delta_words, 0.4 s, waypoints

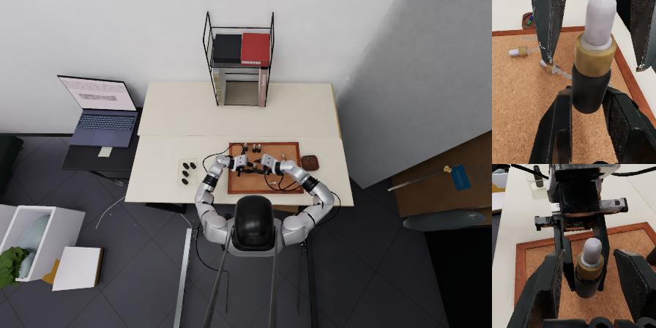R 32 893 330, -88 43 21, 23 -2 97, 40. L 29 938 331, 92 37 -9, -10 -1 -100, 22. Camera 1045, -1 93 36, 100 1 0

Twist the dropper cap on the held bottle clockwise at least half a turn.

R right 3 away 2 ccw 16 tipright 1 open 1 L right 0 tipaway 0 close 22
